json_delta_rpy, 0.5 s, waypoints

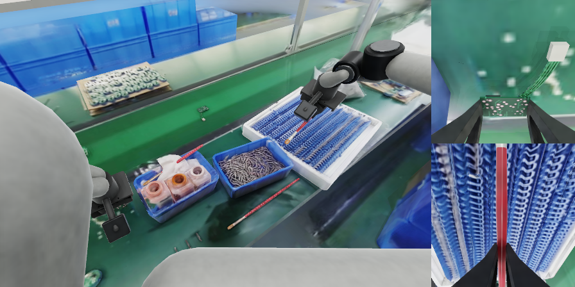R 589 -235 133, 21 -7 -97, 70 71 10, 7. L 330 317 41, 17 10 -98, -52 85 0, 43. Base. Camera 63 60 539, 70 1 -71, 1 -100 0

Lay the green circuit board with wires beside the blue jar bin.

{"right": {"position": {"x": 7.3, "y": -106.9, "z": -13.7}, "rotation": {"roll": 0.0, "pitch": 5.1, "yaw": -0.9}, "grip": 0.03}, "left": {"position": {"x": -1.0, "y": 0.7, "z": -0.1}, "rotation": {"roll": 0.8, "pitch": 0.2, "yaw": -0.2}, "grip": 0.42}}
